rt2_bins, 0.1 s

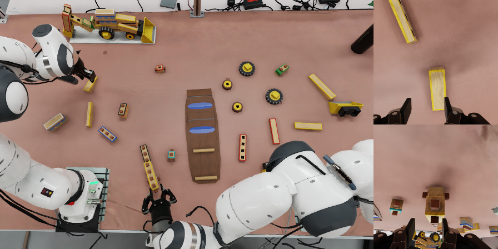R -13 179 88, 75 27 -61, -35 94 -2, 44. L 512 548 86, 2 0 -100, 31 95 1, 53. Camera -49 27 1057, 31 3 -95, 0 -100 -3

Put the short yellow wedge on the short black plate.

0 128 128 128 128 128 128 131 128 130 127 128 128 129 103
